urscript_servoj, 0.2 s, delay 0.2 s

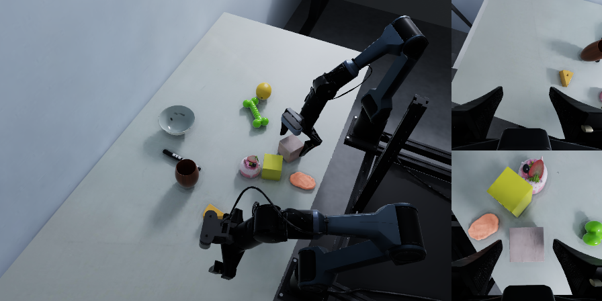R joints 38 84 -35 19 28 -35, 197 -104 59, 19 32 -93, 86 -51 -1, 97. L joints 20 56 -41 -3 53 4, 217 378 178, 45 15 -88, 31 -95 0, 92. Camera 37 678 1064, 27 -52 -81, -89 -46 0
servoj([0.6659, 1.4710, -0.6109, 0.3244, 0.4905, -0.6101]) # right
rq_move(6) # right
servoj([0.3464, 0.9716, -0.7120, -0.0546, 0.9213, 0.0775]) # left
rq_move(20) # left

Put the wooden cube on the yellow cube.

servoj([0.6815, 1.5376, -0.5945, 0.3714, 0.4178, -0.6560]) # right
rq_move(5) # right
rq_move(22) # left
